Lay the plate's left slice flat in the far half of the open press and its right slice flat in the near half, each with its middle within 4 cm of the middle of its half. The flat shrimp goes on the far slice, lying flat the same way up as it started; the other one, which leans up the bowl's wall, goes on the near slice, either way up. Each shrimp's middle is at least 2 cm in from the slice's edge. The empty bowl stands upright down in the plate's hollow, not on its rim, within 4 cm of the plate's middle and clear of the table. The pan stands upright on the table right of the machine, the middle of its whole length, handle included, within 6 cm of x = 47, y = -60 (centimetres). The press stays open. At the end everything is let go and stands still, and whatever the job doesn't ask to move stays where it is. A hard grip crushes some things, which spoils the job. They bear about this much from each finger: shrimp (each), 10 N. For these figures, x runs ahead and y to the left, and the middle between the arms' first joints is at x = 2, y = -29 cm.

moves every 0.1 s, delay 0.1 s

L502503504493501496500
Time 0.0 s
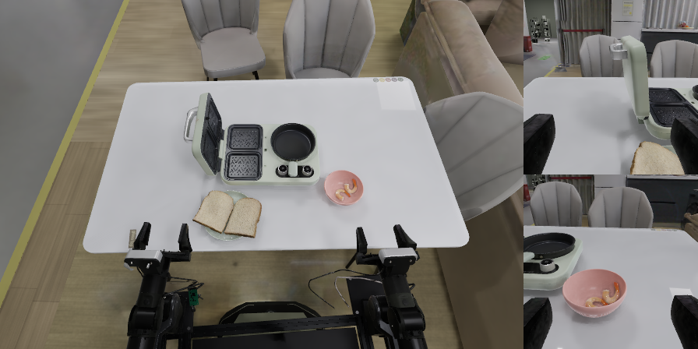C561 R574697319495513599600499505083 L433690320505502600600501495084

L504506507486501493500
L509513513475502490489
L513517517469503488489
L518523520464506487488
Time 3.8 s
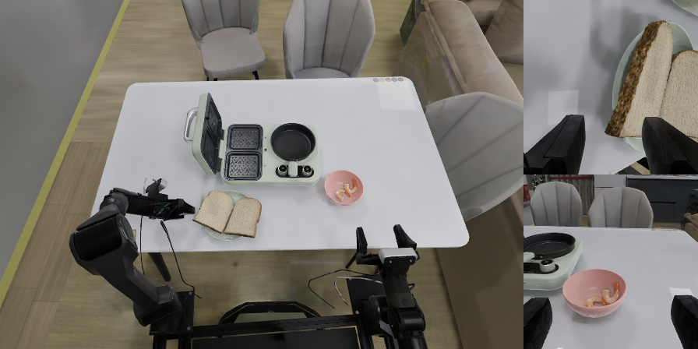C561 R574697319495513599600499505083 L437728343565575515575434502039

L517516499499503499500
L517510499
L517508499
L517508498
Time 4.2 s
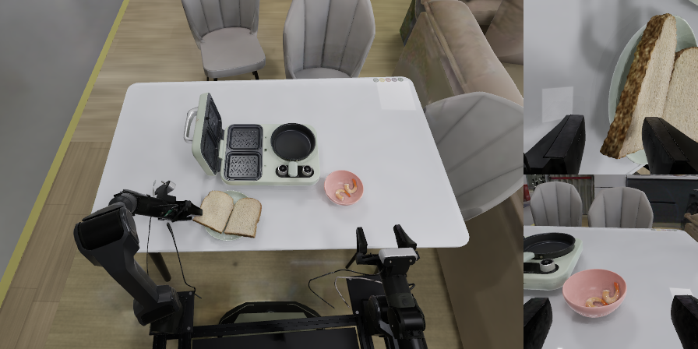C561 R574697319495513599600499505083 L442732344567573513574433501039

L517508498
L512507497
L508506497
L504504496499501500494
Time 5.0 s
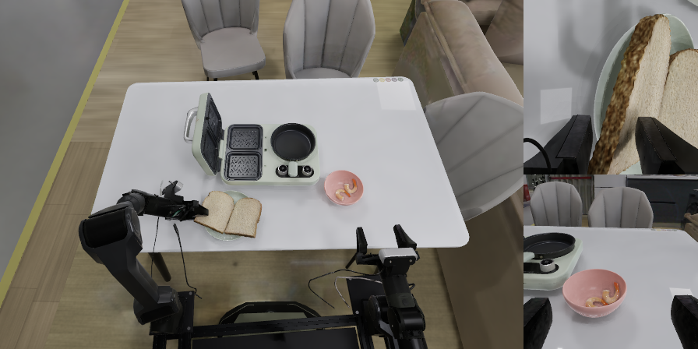C561 R574697319495513599600499505083 L447733344567573513574432501027

L502499496500503499488
L503499495500503499489
L502499496500503499490
L504493496502503499491
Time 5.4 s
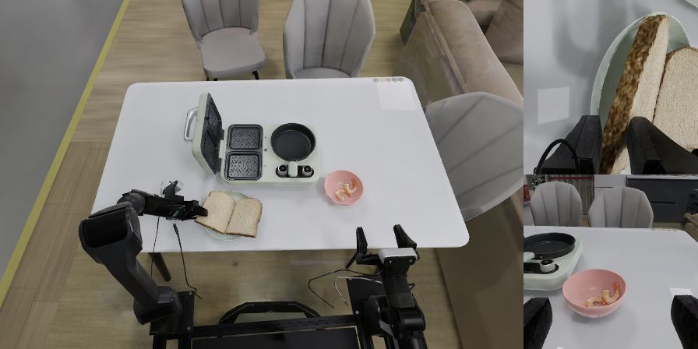C561 R574697319495513599600499505083 L447732344568572513573431501015

L506488495504504498492
L508485495505505497494
L510485493504505497495
L512484493505505496495
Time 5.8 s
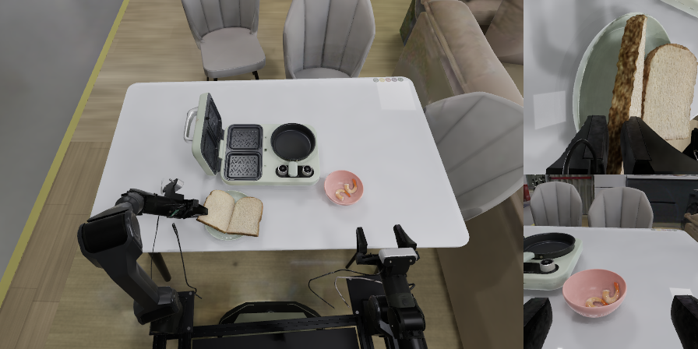C561 R574697319495513599600499505083 L449727344571569514570429496007

L514482493505505495495
L511477495505503498500
L509471496505501501500
L506472497503499502500
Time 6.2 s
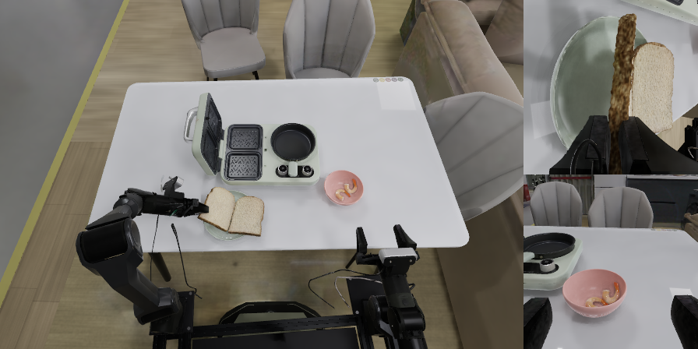C561 R574697319495513599600499505083 L451721344572567517569429490005

L504475497502498503504
L503486498
L502493499
L502498499
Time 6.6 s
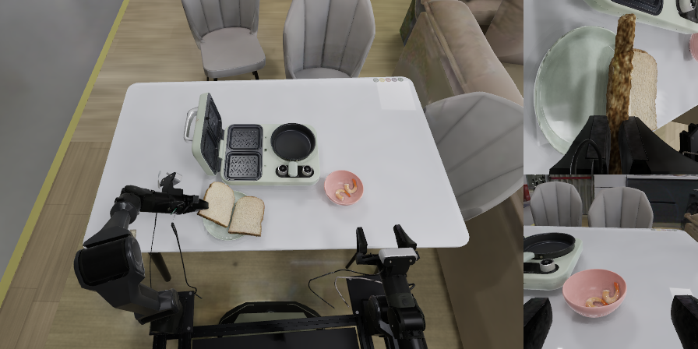C561 R574697319495513599600499505083 L452714344569569522572431490005

hold
hold
hold
hold
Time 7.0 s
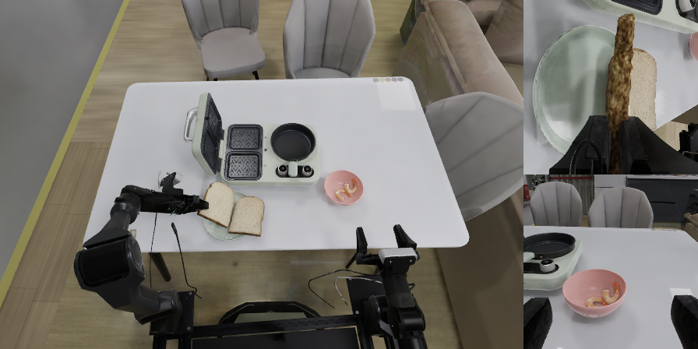C561 R574697319495513599600499505083 L452713343569569521572431490005

hold
hold
hold
L509492509501492499500
L518483517503483498500
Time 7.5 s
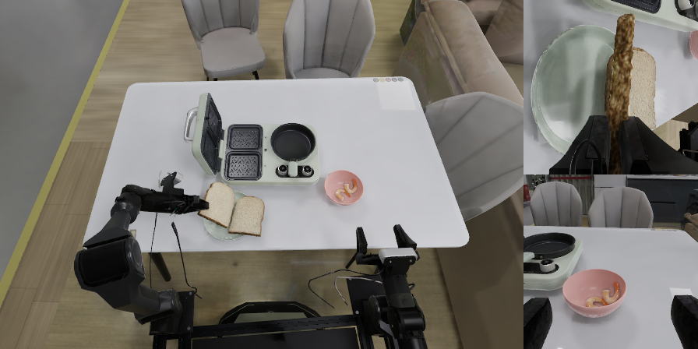C561 R574697319495513599600499505083 L453713343569569521572431489005

L527479530503470497500
L532480538503461495500
L531485545501456494500
L527489549501454493500
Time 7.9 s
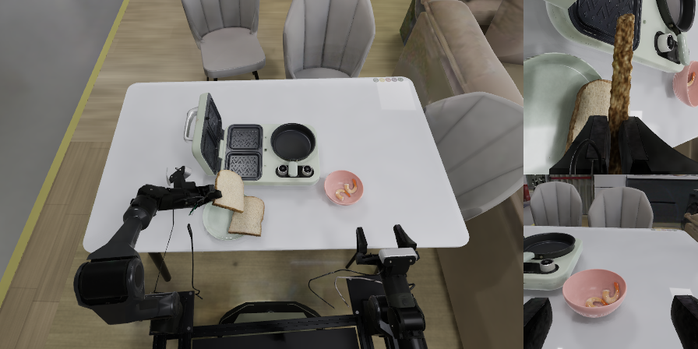C561 R574697319495513599600499505083 L464707351563566541570429507005

L523491553502453493500
L520490557505452493500
L516485564509452493500
L513481568512453493500
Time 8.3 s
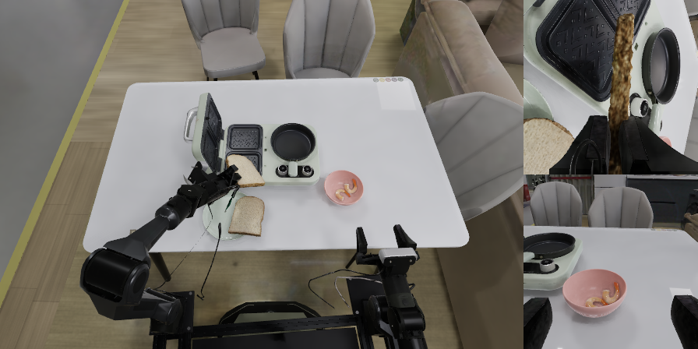C561 R574697319495513599600499505083 L478705365544562565552423537005

L507474574516454490500
L503469576520457491500
L491467575521461491500
L482465572521465492500
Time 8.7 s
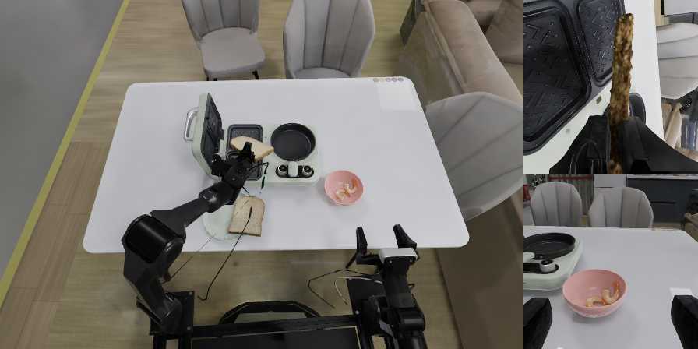C561 R574697319495513599600499505083 L486705387517553583520415550005

L475469561519473495500
L472472550517478497500
L473478536514485501500
L474480527513490504500
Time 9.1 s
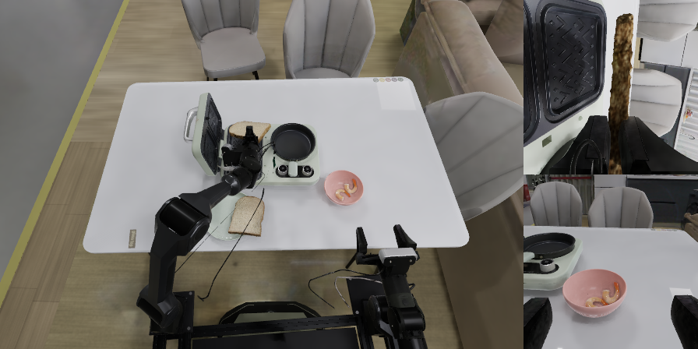C561 R574697319495513599600499505083 L486708404500545589497411545005

L478476517512493506500
L480470512513495507500
L482465510513496508540
L482464510513496508540
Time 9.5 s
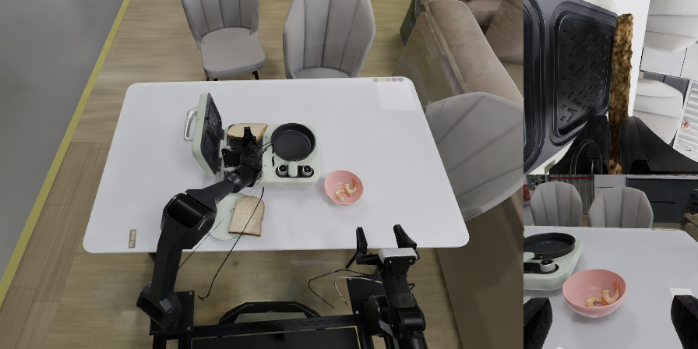C561 R574697319495513599600499505083 L485713407498546589493411545011

L482465508513496508538
L482467507513495508519
L481466505512495508506
L482465503512496509500
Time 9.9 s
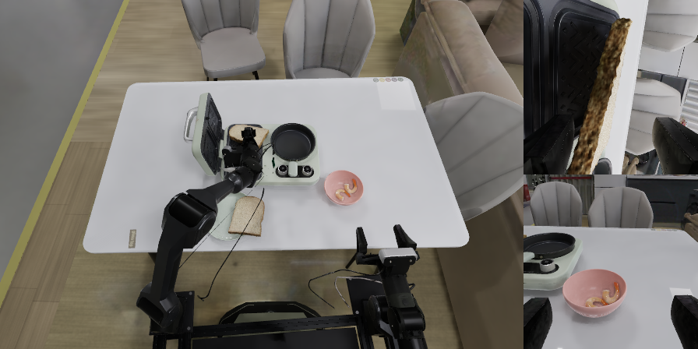C561 R574697319495513599600499505083 L485714408498545589493411544055

L482464499512496509500
L483462496512496508500
L485458492513496508500
L487455490514497508500
